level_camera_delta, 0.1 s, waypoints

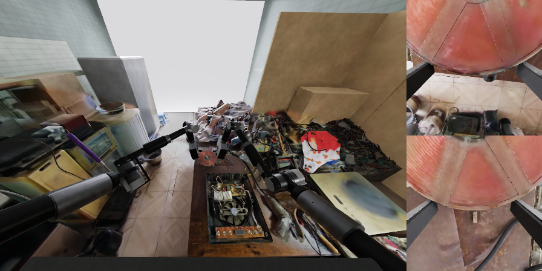R 110 640 588, -18 98 2, 8 0 100, 73. L -39 638 585, 19 98 2, 12 0 -99, 81. Base. Camera 691, 1 59 81, 100 -1 0

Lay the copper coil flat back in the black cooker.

R500488500501499502501 L501488499500499499499 B500500500
